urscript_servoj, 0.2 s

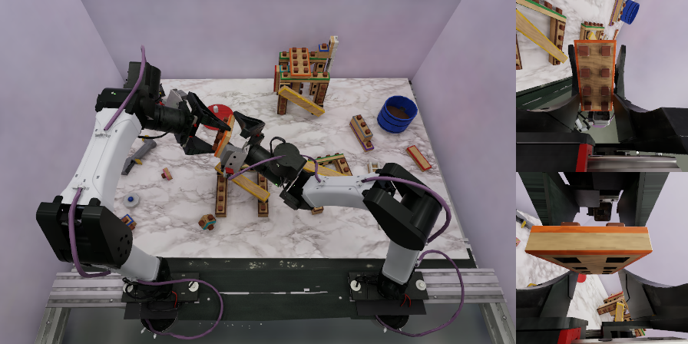R joints 53 107 58 59 -1 -54, 354 117 238, 58 80 16, 41 -46 79, 81. L joints -5 89 89 -64 50 -47, 301 138 278, 21 -79 -58, 41 -46 79, 63. Camera -107 49 848, 48 -1 -88, -1 -100 0
servoj([0.9226, 1.8665, 1.0120, 1.0317, -0.0151, -0.9351]) # right
rq_move(17) # right
servoj([-0.0878, 1.5613, 1.5510, -1.1150, 0.8707, -0.8276]) # left
rq_move(69) # left

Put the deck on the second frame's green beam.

servoj([0.9384, 1.7476, 0.8391, 1.0796, 0.0014, -0.9376]) # right
rq_move(24) # right
servoj([-0.0845, 1.5544, 1.5425, -1.1081, 0.8600, -0.8199]) # left
rq_move(191) # left
